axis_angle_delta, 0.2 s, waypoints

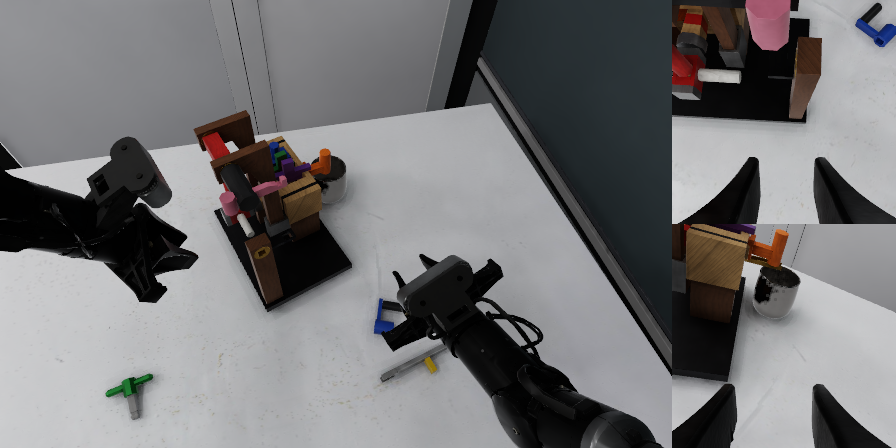R 330 -201 156, 90 21 -38, 33 -90 29, 36. L 372 90 224, 23 -52 -83, -91 -42 1, 29. Camera 81 -54 646, 57 -9 -81, -16 -99 0

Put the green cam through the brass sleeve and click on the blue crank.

right position: 0.9 -1.9 -1.8; rotation: -0.71 0.61 -0.34 8.7; gripper: 3.5
left position: -2.3 1.4 -3.2; rotation: 0.91 0.42 -0.06 8.5; gripper: 2.9
